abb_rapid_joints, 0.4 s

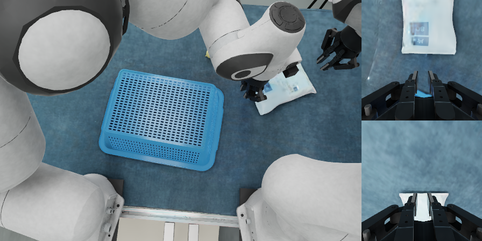R joints -35 13 13 -138 9 142 -11, 440 -399 78, -7 18 -98, -89 -45 -2, 18. L joints -14 24 -36 -129 26 147 -48, 336 -169 68, 0 -1 -100, -91 -40 0, 18. Camera 1 2 804, 30 2 -95, 7 -100 0
T_ROB_R: MoveAbsJ [-35.0,12.8,13.1,-137.6,8.7,141.8,-10.6], vmax, fine, tool0;
T_ROB_R: g_MoveTo 17.6;
T_ROB_L: MoveAbsJ [-14.2,24.0,-35.7,-129.5,25.8,147.4,-47.9], vmax, fine, tool0;
T_ROB_L: g_MoveTo 17.7;

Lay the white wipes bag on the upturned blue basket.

T_ROB_R: MoveAbsJ [-34.6,15.5,12.8,-135.8,6.8,141.7,-8.3], vmax, fine, tool0;
T_ROB_R: g_MoveTo 18.2;
T_ROB_L: MoveAbsJ [-15.6,26.0,-34.8,-128.2,27.2,147.4,-49.4], vmax, fine, tool0;
T_ROB_L: g_MoveTo 18.2;
